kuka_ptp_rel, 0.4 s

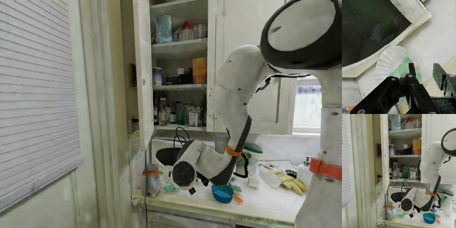R joints -12 2 22 -150 -108 140 20, 503 -8 127, 62 -50 -61, -75 -17 -63, 32. Camera 14 369 550, 85 -51 -11, -52 -86 -1

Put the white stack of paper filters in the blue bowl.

PTP_REL {A1 -0.60, A2 9.15, A3 -3.15, A4 0.70, A5 -25.15, A6 -8.19, A7 -0.25}
GRIP(32.4)
